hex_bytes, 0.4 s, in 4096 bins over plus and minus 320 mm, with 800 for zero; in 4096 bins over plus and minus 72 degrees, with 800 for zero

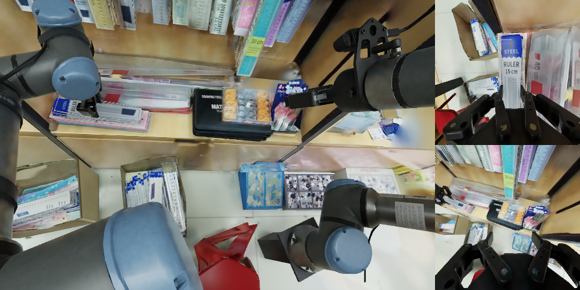R 266 383 292, -18 88 44, 94 2 35, 88. L -260 648 367, -5 99 -9, 1 9 100, 41. Camera 1159, 17 91 39, 98 -18 0

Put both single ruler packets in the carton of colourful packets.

8008008008008008000008037FC7AF800800800504
